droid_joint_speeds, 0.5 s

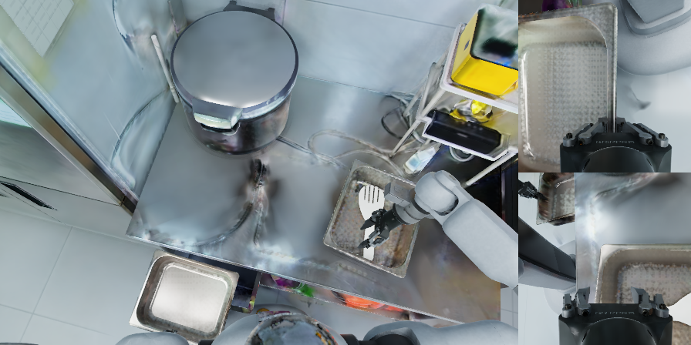R joints -119 -11 71 111 42 -41 -69, 310 -282 723, -14 41 -90, 90 -33 -30, 64. L joints 85 -11 49 -118 21 39 -12, 64 317 408, 33 -9 -94, -90 29 -34, 12. Camera 65 41 1821, 39 -2 -92, -3 -100 1

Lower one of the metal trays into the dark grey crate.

[0.39, -0.13, -0.47, 0.10, 0.17, 0.00, 0.22, 0.37, 0.06, -0.14, -0.20, 0.06, 0.12, 0.01, 0.24, 1.00]
